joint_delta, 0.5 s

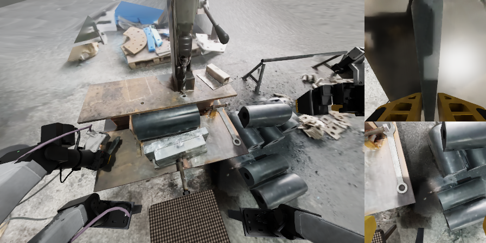R joints -12 76 98 -83 -6 -12, 277 -349 319, 51 2 -86, 3 -100 0, 94. L joints 21 56 32 -49 11 29, 188 351 68, 33 -6 -94, -16 -99 1, 13. Camera 45 16 560, 57 3 -82, 4 -100 0

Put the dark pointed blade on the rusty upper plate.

L507488528491514494495
